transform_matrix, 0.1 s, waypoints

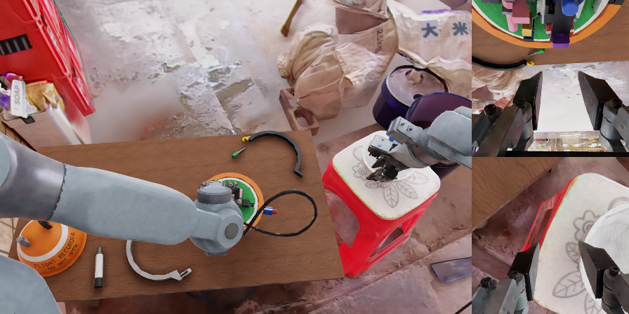R 476 -377 594, 22 13 -97, 81 -57 11, 39. L 457 43 635, 63 -4 -78, 8 100 0, 33. Camera 103 31 1381, 50 -4 -87, -8 -100 0
right matrix: 0.540 0.811 0.225 0.476 0.808 -0.574 0.130 -0.377 0.235 0.111 -0.966 0.594; gripper: 0.039
left matrix: -0.776 0.076 0.626 0.457 0.062 0.997 -0.045 0.043 -0.628 0.004 -0.778 0.635; gripper: 0.033

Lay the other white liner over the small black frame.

right matrix: 0.539 0.807 0.243 0.475 0.814 -0.573 0.096 -0.389 0.216 0.146 -0.965 0.595; gripper: 0.040
left matrix: -0.780 0.077 0.621 0.457 0.064 0.997 -0.043 0.043 -0.623 0.006 -0.783 0.635; gripper: 0.034
